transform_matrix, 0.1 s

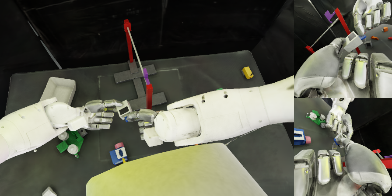R 390 57 178, 28 92 -28, 9 26 96, 1, tips -42 -91 191, -40 -97 191, -27 -77 97, -7 -79 92, 11 -86 81. L 432 73 180, -12 -95 27, -16 -25 -95, 26, tips -47 76 195, -48 112 195, -27 78 98, -5 80 94, 13 86 84. Camera 171 32 800, 41 -7 -91, -17 -99 0
right matrix: -0.956 0.093 0.277 0.390 0.292 0.263 0.919 0.057 0.013 0.960 -0.279 0.178; gripper: 0.001; thumb: -0.042 -0.091 0.191; index: -0.040 -0.097 0.191; middle: -0.027 -0.077 0.097; ring: -0.007 -0.079 0.092; little: 0.011 -0.086 0.081
left matrix: -0.980 -0.158 -0.119 0.432 0.157 -0.254 -0.954 0.073 0.121 -0.954 0.274 0.180; gripper: 0.026; thumb: -0.047 0.076 0.195; index: -0.048 0.112 0.195; middle: -0.027 0.078 0.098; ring: -0.005 0.080 0.094; little: 0.013 0.086 0.084

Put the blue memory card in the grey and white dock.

right matrix: -0.956 0.093 0.277 0.386 0.292 0.262 0.920 0.057 0.013 0.961 -0.278 0.179; gripper: 0.000
left matrix: -0.980 -0.159 -0.119 0.432 0.157 -0.252 -0.955 0.073 0.122 -0.955 0.272 0.179; gripper: 0.000; ring: -0.005 0.079 0.094
